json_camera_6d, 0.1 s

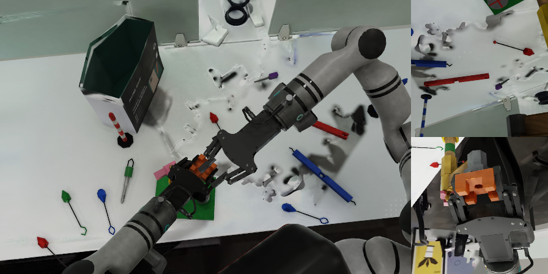R 12 60 632, -75 66 4, 63 73 -27, 28. L -5 63 756, 50 -47 73, -80 -57 18, 40. Camera 1017, 0 -36 -93
{"right": {"position": [0.012, 0.060, 0.632], "rotation": [0.213, 0.176, 0.961, 0.629, 0.728, -0.273], "gripper": 0.028}, "left": {"position": [-0.005, 0.063, 0.756], "rotation": [-0.335, 0.674, 0.659, -0.800, -0.572, 0.179], "gripper": 0.040}}

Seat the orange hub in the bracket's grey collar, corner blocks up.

{"right": {"position": [0.012, 0.060, 0.632], "rotation": [0.214, 0.178, 0.961, 0.629, 0.728, -0.274], "gripper": 0.029}, "left": {"position": [-0.007, 0.064, 0.758], "rotation": [-0.336, 0.674, 0.658, -0.801, -0.572, 0.177], "gripper": 0.000}}
